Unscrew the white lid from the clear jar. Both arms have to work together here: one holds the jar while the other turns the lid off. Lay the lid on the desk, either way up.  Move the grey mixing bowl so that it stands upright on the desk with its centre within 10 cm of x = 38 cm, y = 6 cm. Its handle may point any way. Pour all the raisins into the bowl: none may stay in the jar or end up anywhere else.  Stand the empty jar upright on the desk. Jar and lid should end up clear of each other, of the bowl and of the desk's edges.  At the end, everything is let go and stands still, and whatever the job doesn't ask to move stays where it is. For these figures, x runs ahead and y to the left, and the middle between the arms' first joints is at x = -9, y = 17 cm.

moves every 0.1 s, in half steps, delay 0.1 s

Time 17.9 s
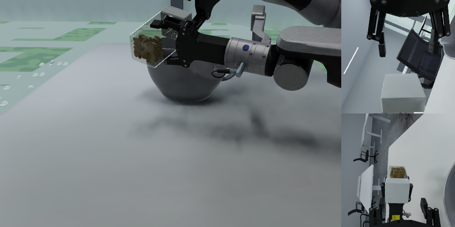C517 R509523505442538428503590544068e614530584 L493532483408488536504591542057e624536423

R505500490
hold
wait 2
R495506484
R488512471
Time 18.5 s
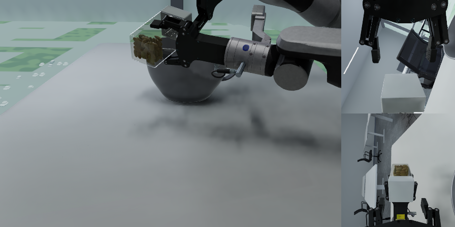C517 R509523502443536426504591542069e613531581 L493532483408488536504591542057e624536423

R479514455
R473516450
R473514454
R476510463
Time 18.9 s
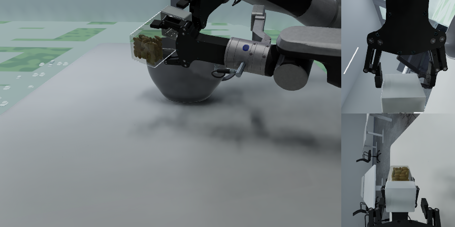C517 R505527494443537427505591542069e610531576 L493532483408488536504591542057e624536423

R487504481500500502460
R496498492500500502460
R500500498500500500460
R500500498500500500460
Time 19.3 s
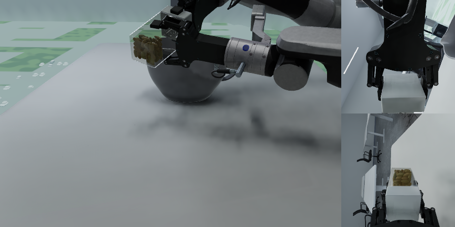C517 R503528491443536426504591542057e607532574 L493532483408488536504591542057e624536423

R500500498500500500460
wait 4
R500500500511494513490
R500500500522486529490
R500500502541474550490
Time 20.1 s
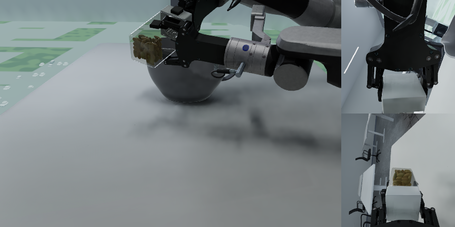C517 R503528490443536426496589546057e607530575 L493532483408488536504591542057e624536423

R500502502554468565490
R502500504559464573490 L502500504
R504500504559462573490 L502500506
R504500506559462573490e473446556 L502500504
